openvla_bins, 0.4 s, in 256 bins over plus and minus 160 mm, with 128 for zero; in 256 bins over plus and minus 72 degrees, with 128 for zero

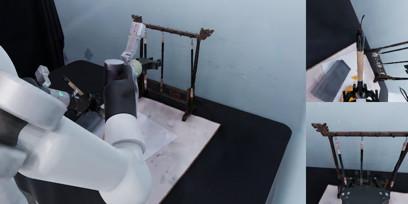R 4 -154 1021, 48 -30 83, 87 25 -42, 26. L -214 13 987, 52 13 84, 60 -75 -26, 24. Camera 657, 0 -85 -53

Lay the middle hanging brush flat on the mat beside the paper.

129 127 128 128 128 128 96 145 152 132 115 120 116 0
